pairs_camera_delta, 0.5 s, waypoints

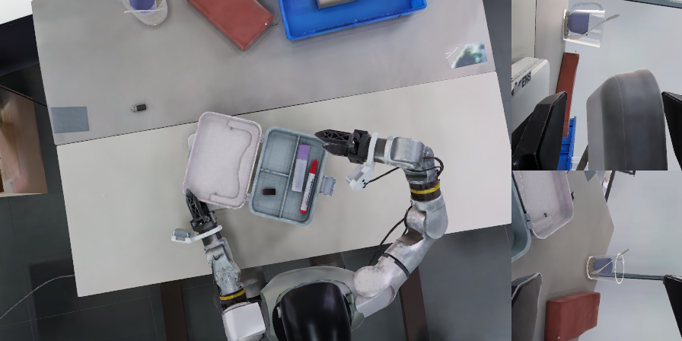R 143 -63 1054, -90 -18 40, -34 -30 -89, 64. L -158 56 1236, -40 -92 1, -11 3 -99, 50. Camera 1327, 0 -4 -100

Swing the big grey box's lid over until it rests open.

R: position x=+0 y=+0 z=+0 grip=+2 | L: position x=-39 y=+21 z=-13 rotation rx=+0.6 ry=+0.7 rz=+0.1 grip=+1
